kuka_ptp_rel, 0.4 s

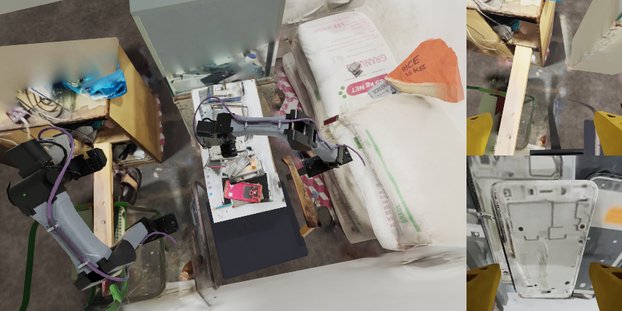R joints 60 133 112 -72 1 -18, 223 -22 46, -1 -4 -100, 98 -21 0, 81. L joints 12 77 96 -83 6 11, 273 438 302, 45 -1 -89, -2 -100 0, 93. Camera -12 50 1029, 18 -7 -98, -36 -93 0

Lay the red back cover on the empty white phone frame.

R: PTP_REL {A1 -0.11, A2 -0.31, A3 1.22, A4 -1.43, A5 -0.22, A6 -0.12}
R: GRIP(79.9)
